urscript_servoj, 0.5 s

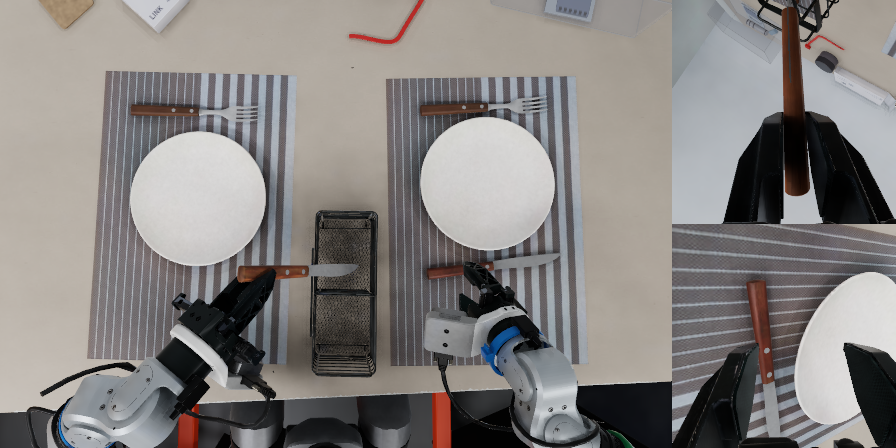R joints -31 -77 21 -44 -4 47 60, 273 -163 90, 50 22 -84, 85 7 52, 49. L joints -29 56 13 -38 35 -40 -63, 277 91 213, 73 -55 -41, 25 77 -58, 12. Camera 302 17 713, 7 0 -100, 4 -100 1
servoj([-0.5403, -1.3425, 0.3685, -0.7736, -0.0737, 0.8192, 1.0510]) # right
rq_move(102) # right
servoj([-0.5077, 0.9733, 0.2283, -0.6703, 0.6196, -0.6952, -1.0960]) # left
rq_move(218) # left

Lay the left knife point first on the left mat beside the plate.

rq_move(101) # right
servoj([-0.6426, 1.2080, 0.4029, -0.4001, 0.2590, -0.7522, -1.1043]) # left
rq_move(255) # left
